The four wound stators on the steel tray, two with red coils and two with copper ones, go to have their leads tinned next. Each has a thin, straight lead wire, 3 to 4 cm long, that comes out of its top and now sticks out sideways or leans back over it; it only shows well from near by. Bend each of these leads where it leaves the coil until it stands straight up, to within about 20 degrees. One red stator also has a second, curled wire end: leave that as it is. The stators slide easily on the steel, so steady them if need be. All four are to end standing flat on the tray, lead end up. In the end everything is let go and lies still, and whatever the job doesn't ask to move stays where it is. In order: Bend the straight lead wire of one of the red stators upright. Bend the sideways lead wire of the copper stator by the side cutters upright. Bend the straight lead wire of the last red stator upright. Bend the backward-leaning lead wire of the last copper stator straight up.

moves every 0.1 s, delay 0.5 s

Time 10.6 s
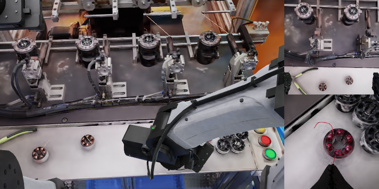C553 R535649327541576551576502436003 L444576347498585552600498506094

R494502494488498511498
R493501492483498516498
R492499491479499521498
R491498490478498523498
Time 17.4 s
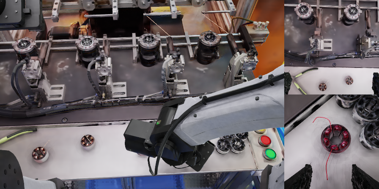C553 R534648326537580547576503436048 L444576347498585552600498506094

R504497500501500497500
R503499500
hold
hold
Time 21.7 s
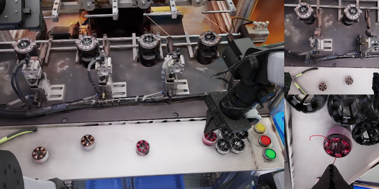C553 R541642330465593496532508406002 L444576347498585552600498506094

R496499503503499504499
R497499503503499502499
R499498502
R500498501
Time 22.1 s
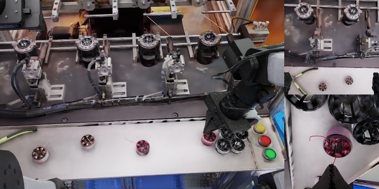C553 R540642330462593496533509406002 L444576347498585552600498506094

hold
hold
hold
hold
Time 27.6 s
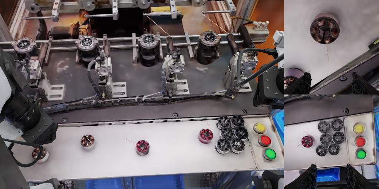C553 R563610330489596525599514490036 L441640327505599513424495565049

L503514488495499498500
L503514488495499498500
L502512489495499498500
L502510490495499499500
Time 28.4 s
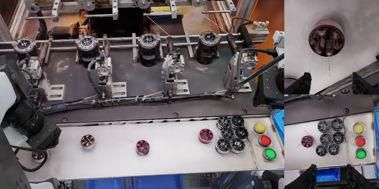C553 R563610330489596525599514490037 L441645327506599512424497564049

L502505491496499499500
L501503493497499499500
L501501494
L500501496
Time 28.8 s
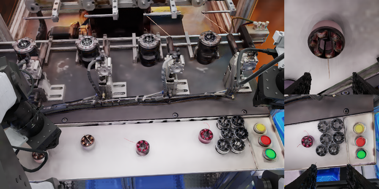C553 R563610330489596525599514490037 L441646326506599512423497564049

L500501496
L500501496
L501500496
L501500496
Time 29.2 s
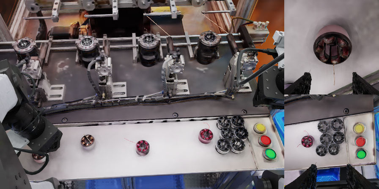C553 R563610330489596525599514490037 L442647325507599510423499564049

L501500497
L501500498
hold
hold
hold
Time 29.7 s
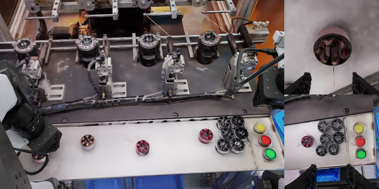C553 R563610330489596525599514490037 L442647325507599509423500564049

hold
hold
L500500500500500500460
L500500500500500500460
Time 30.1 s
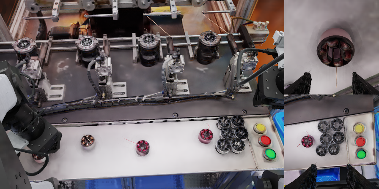C553 R563610330489596525599514490037 L442647324507599508423501563049

L500500500500500500472
L500500500500500500492
hold
hold
hold
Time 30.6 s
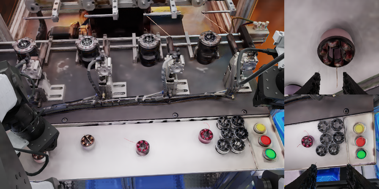C553 R563610330489596525599514490037 L442647324507599508423501563019

L501499501503504498500
L502497501506507495500
L504496500511512491500
L506494500514516488500
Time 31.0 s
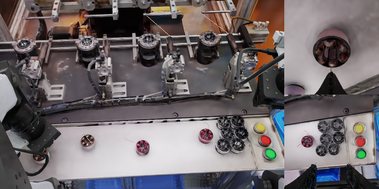C553 R563610330489596525599514490037 L442647324507599508423501563001

L509493500517520486500
L511492501518522485500
L514491501518525484500
L517491501519526483500
L518489501519526482500
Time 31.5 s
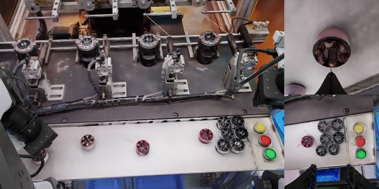C553 R563610330489596525599514490037 L441647323514598513425501566001

L517488499518526482500
L513490500514520483500
L507492500511515486500
L503493501508510488500
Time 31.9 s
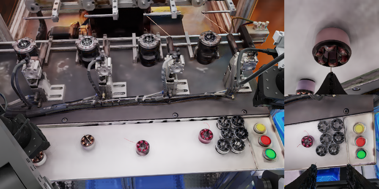C553 R563610330489596525599514490037 L441646322527594522435501576001

L501494501506507491500
L502495501505505494500
L502495502504504497500
L502495502503503498500
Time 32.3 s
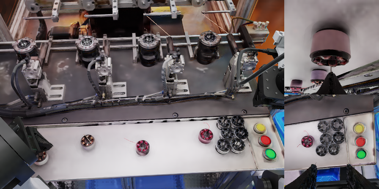C553 R563610330489596525599514490037 L444644321548583527450500587001

L502495503503502498500
L502495503502502498500
L501495503502501498500
L500495504
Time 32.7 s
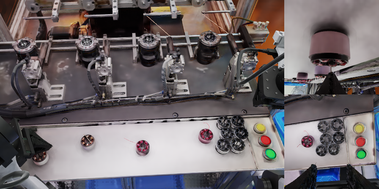C553 R563610330489596525599514490037 L444644321554579528454500589001

L499496504
L499496504
L500497503
L500498502
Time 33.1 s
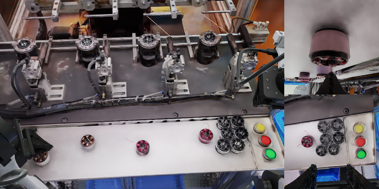C553 R563610330489596525599514490037 L445644321556579527456500590001

hold
hold
hold
hold
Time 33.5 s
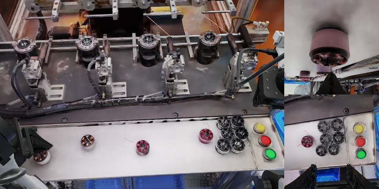C553 R563610330489596525599514490037 L444643321556578528456500590001

hold
L497504501501501502500
L494508502502501503500
L495510500501501502500
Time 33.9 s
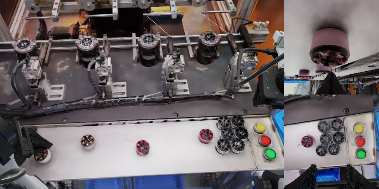C553 R563610330489596525599514490037 L444643322556577529456499590001

L496511498500500501500
L495510499500500501518
L496508500501500502518
L496507500501500503513
L496506501501500504500
L496506501501500504500
L496506501501500504500
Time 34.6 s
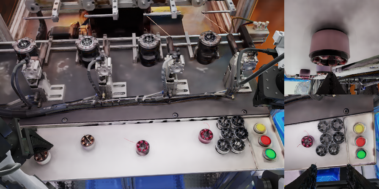C553 R563610330489596525599514490037 L445644321558576528456501590003

L494508499497498506530
L494508497493496509530
L495507494488496514515
L496504493485496518500
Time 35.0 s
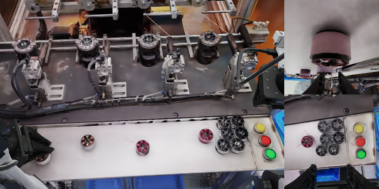C553 R563610330489596525599514490037 L444644321558576528456501590018

L497502493484496522500
L496501492483495523500
L494501492483494525500
L492501492484494526500
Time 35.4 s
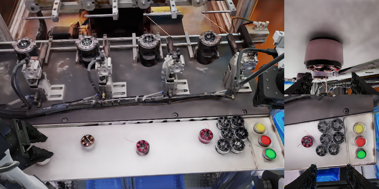C553 R563610330489596525599514490037 L442645322553581527454500589047

L490501493485493527500
L488500495486493528500
L487501496487492528500
L485500498489492529500
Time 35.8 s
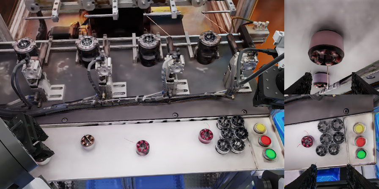C553 R563610330489596525599514490037 L443644321535592516455501589047

L486499501492494525500
L488498503495497521500
L491498505496498518500
L493499506497500516500
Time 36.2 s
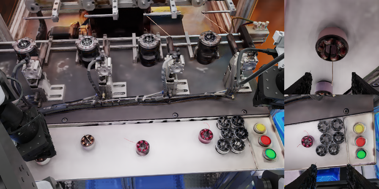C553 R563610330489596525599514490037 L445644321517599504455504589047

L493499506497500513500
L491497506499499511500
L490496507501498509500
L490495507502499508500
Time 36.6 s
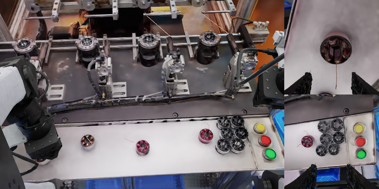C553 R563610330489596525599514490037 L445645320497600494455504589047

L491495507502499507500
L491495507502499507500
L492495507502499506500
L493496506501500505500
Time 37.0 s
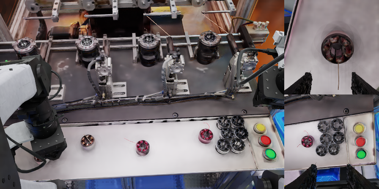C553 R563610330489596525599514490037 L446646320491599491456505590047

L495498504501500504500
L497499502
hold
hold
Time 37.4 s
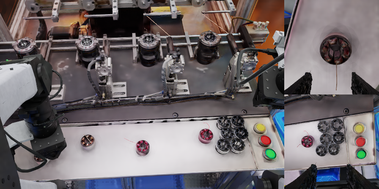C553 R563610330489596525599514490037 L444645320489599491455503589047

hold
hold
L501501500500500499460
L501501500500500499460
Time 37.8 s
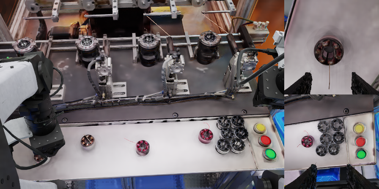C553 R563610330489596525599514490037 L443644321485598491455501589047

L501501500500500499473
L501501500500500499494
hold
hold
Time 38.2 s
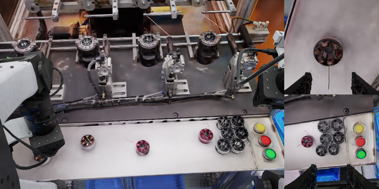C553 R563610330489596525599514490037 L443644321485598492455501589028

hold
L503500500501502495500
L506500500502504492500
L508498501505506485500
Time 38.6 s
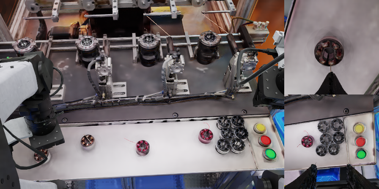C553 R563610330489596525599514490037 L443644321485598492455501589001

L510497502508507480500
L509496501511507477500
L509495501513507476500
L509494500514507476500
L509495499515507476500
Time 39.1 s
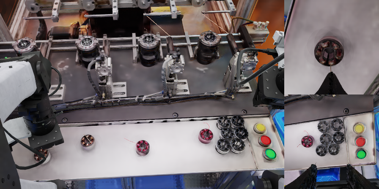C553 R563610330489596525599514490037 L443644321488599493456502590001

L510496498515507476500
L511496497514507475500
L513498495513507474500
L514497494512507474500
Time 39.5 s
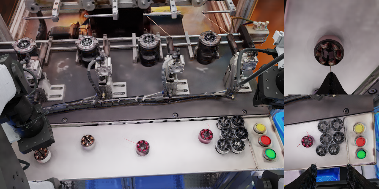C553 R563610330489596525599514490037 L442643322509600503456501590001

L513495494510505478500
L511494495507503481500
L509495494505501484500
L507496494503499485500
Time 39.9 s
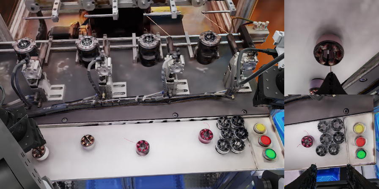C553 R563610330489596525599514490037 L440642322528594517456497590001

L508497494502500488500
L509497494500501492500
L509497494500501494500
L509497494499501495500
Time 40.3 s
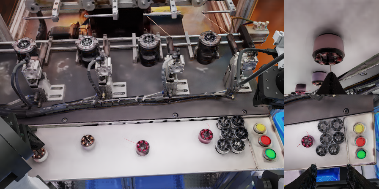C553 R563610330489596525599514490037 L439643321543587525455497589001

L509497494499501495500
L509497494499501495500
L509497495498500495500
L508497495498500495500
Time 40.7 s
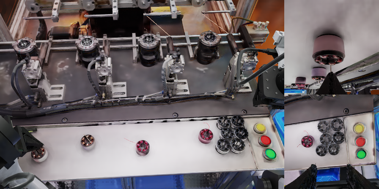C553 R563610330489596525599514490037 L439643321548583528454497589001

L507497497499500496500
L505498498
L503498500
L502499501
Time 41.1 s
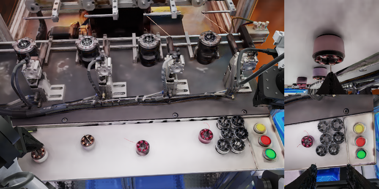C553 R563610330489596525599514490037 L439643321549583527455497589001

L501499501
hold
hold
hold
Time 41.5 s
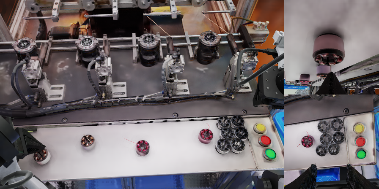C553 R563610330489596525599514490037 L441642320551582526455500590001

hold
hold
L497504501501500502500
L494508501502501503500
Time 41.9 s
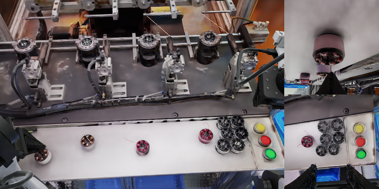C553 R563610330489596525599514490037 L441642320552581526455500589001

L496509500501500502500
L497511498500500501500
L497510499500500501518
L496509500500500502518
L495508501500500503512
L495507502501500503500
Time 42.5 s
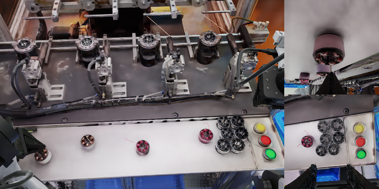C553 R563610330489596525599514490037 L441642320552581527455500589001

L495507502501500503500
L495507502501500503500
L499499500500502502515
L504490498500503501515
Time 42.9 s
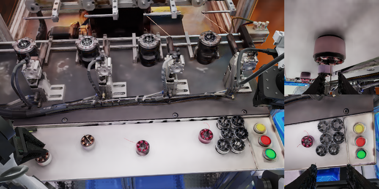C553 R563610330489596525599514490037 L441643319554580526454502589018

L504487499504509504508
L503484500508515508500
L504484500510520510500
L505485500511523511500
